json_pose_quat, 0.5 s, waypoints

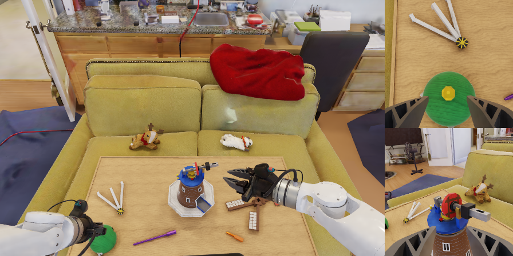R 463 -142 293, 56 78 -28, 79 -60 -9, 34. L 371 310 168, 49 -7 -87, -15 -99 0, 38. Camera -36 18 979, 73 -5 -68, -5 -100 2
{"right": {"position": [0.463, -0.142, 0.293], "rotation": [0.299, -0.729, -0.332, -0.519], "gripper": 0.034}, "left": {"position": [0.371, 0.310, 0.168], "rotation": [0.018, 0.964, -0.074, 0.257], "gripper": 0.038}}

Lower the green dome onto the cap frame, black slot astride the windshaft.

{"right": {"position": [0.462, -0.147, 0.295], "rotation": [0.277, -0.717, -0.397, -0.502]}}
